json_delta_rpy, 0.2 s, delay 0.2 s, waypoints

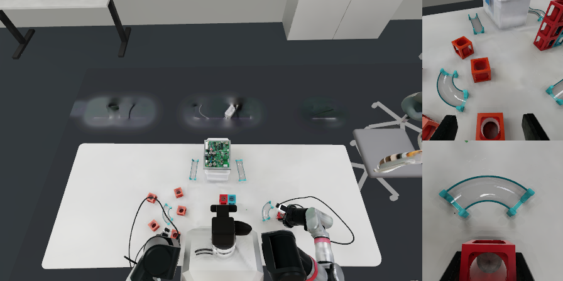R 238 -359 43, 24 47 -85, 89 -45 0, 45. L 127 248 117, 79 -31 -53, -37 -93 0, 66. Camera -89 17 1425, 51 2 -86, 0 -100 -2

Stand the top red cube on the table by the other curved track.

{"right": {"position": {"x": -0.8, "y": 0.1, "z": -14.0}, "rotation": {"roll": 0.3, "pitch": 0.1, "yaw": 0.8}, "grip": 0.41}, "left": {"position": {"x": -0.3, "y": 0.1, "z": 0.1}, "rotation": {"roll": -0.4, "pitch": 0.1, "yaw": -0.1}, "grip": 0.78}}
